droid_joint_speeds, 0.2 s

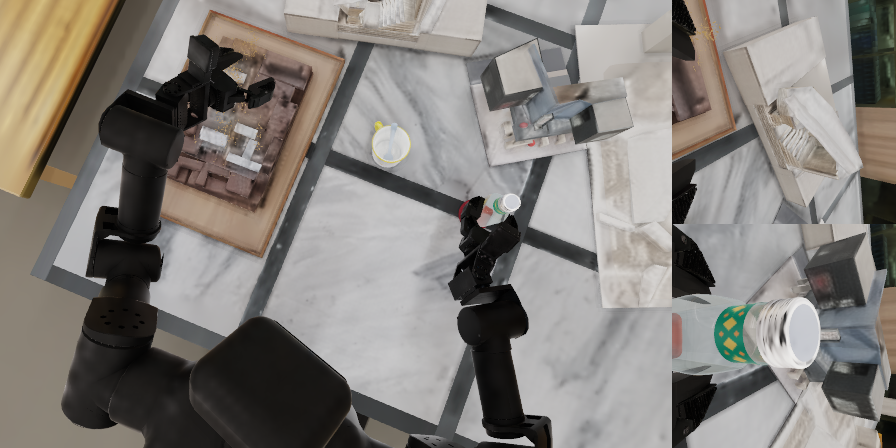R joints -2 -45 22 -110 -60 19 -42, 530 -313 128, 85 -14 -50, -16 -99 0, 57. L joints -20 29 7 -113 20 70 -23, 596 320 263, 80 -26 -54, -29 -96 3, 82. Camera 239 -10 1115, 11 5 -99, 37 -93 0

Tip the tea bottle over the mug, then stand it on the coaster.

[-0.04, 0.12, 0.09, 0.24, 0.15, -0.11, 0.14, 0.80, 0.00, 0.00, 0.00, 0.00, 0.00, 0.00, 0.00, 0.00]
